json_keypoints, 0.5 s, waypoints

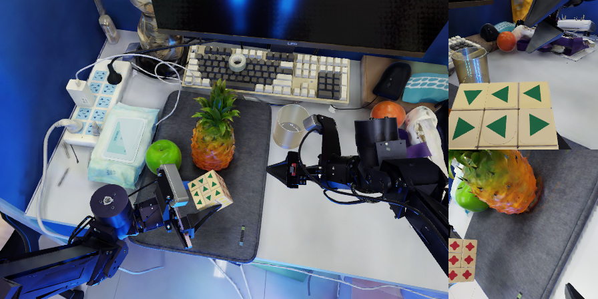R 417 -134 158, 32 70 -64, 26 -71 -66, 87. L 382 13 129, 39 -91 -10, -92 -40 3, 57. Camera 139 -18 764, 47 0 -88, 1 -100 0
{"right": {"points": [378.6, -218.7, 234.5, 402.7, -96.1, 193.6, 430.4, -172.2, 123.0]}, "left": {"points": [335.4, 122.5, 141.8, 346.9, -2.6, 130.6, 417.8, 28.0, 128.4]}}

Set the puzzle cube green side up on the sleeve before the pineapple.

{"right": {"points": [410.1, -256.1, 234.6, 431.7, -147.0, 164.4, 467.4, -237.3, 117.7]}, "left": {"points": [327.9, 117.8, 140.5, 367.7, 5.4, 117.9, 400.0, 23.1, 116.6]}}
